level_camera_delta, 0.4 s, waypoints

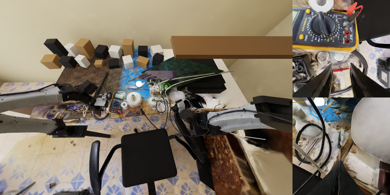R 216 638 231, -44 60 67, 85 5 52, 2. L -308 599 220, 35 94 -5, -4 -4 -100, 39. Camera 657, 1 89 45, 100 -1 0

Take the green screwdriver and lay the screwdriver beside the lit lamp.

R520490432497509505498 L582351462469468468501
